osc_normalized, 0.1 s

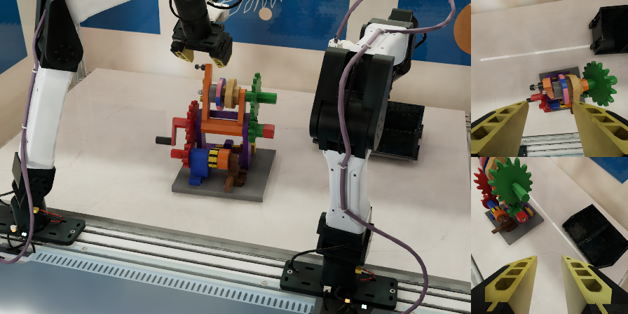R 296 -252 219, 50 49 -71, 78 -61 12, 33. L 320 39 264, 45 -2 -89, -10 -100 -2, 60. Camera -816 -344 756, 82 23 -52, 27 -96 0

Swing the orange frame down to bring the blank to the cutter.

[-0.008, -0.006, 0.006, 0.002, 0.013, -0.011, 0.27, -0.006, 0.006, -0.004, -0.007, -0.011, 0.026, -0.29]
